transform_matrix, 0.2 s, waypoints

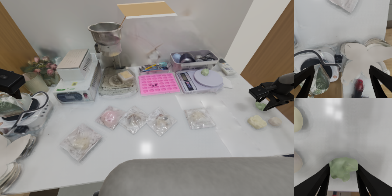R 404 -462 17, -1 0 -100, 99 11 -1, 41. L 269 436 184, -1 0 -100, -100 3 1, 88. Base. Camera 67 59 427, 69 -1 -72, -2 -100 0
right matrix: -0.115 0.993 -0.013 0.404 0.993 0.115 0.002 -0.462 0.004 -0.013 -1.000 0.017; gripper: 0.041
left matrix: -0.031 -0.999 -0.006 0.269 -1.000 0.031 0.002 0.436 -0.001 0.006 -1.000 0.184; gripper: 0.088
base: 0.000 0.000 0.000

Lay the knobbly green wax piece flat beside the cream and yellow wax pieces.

right matrix: -0.126 0.992 -0.009 0.404 0.992 0.126 0.003 -0.462 0.004 -0.008 -1.000 0.012; gripper: 0.059
left matrix: -0.029 -0.999 -0.016 0.269 -1.000 0.029 -0.002 0.436 0.002 0.016 -1.000 0.183; gripper: 0.089
